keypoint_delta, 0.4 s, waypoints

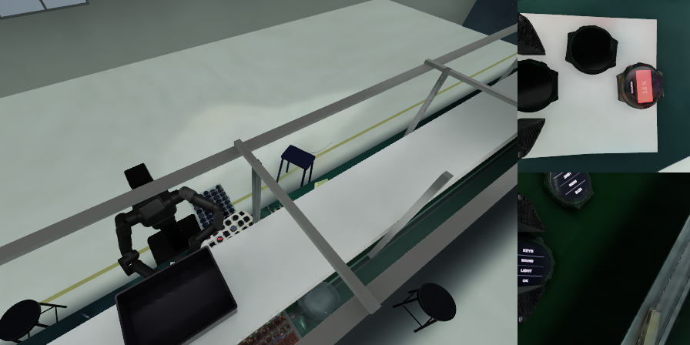R -548 2048 407, 54 82 -20, -34 0 -94, 56. L -567 2038 661, -33 94 -8, -24 0 97, 67. Camera 2054, 0 78 63, 100 0 0

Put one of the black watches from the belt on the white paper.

R494479513498500486498499501 L537487502487500492516500485
